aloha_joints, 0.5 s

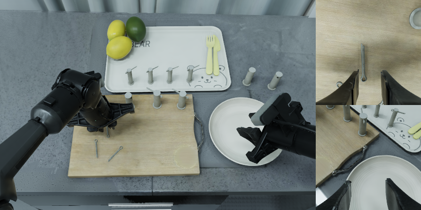R joints 3 66 -51 42 48 -69, 291 -174 146, 54 51 -67, 74 -66 10, 37. L joints -23 96 -77 -2 65 -36, 327 152 56, 14 -8 -99, 22 -97 11, 21. Camera 5 11 705, 51 2 -86, 3 -100 -1
[-0.396, 1.669, -1.337, -0.042, 1.134, -0.625, 0.21, 0.051, 1.150, -0.889, 0.737, 0.839, -1.202, 0.37]

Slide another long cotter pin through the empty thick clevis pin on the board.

[-0.404, 1.658, -1.321, 0.011, 1.135, -0.641, 0.20, 0.036, 1.188, -0.877, 0.807, 0.876, -1.223, 0.38]
